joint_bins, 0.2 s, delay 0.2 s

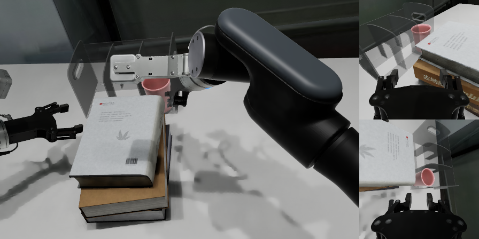R joints 45 35 -48 -100 -14 32 49, 540 -54 185, 57 48 -67, 78 -4 63, 27. L joints -9 36 12 -89 -17 15 -42, 529 181 107, 64 -67 -37, -75 -66 -9, 67. Camera -12 -214 675, 67 19 -71, 12 -98 -15

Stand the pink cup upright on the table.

159 85 101 201 114 86 141 98 104 132 145 145 134 129 99 255
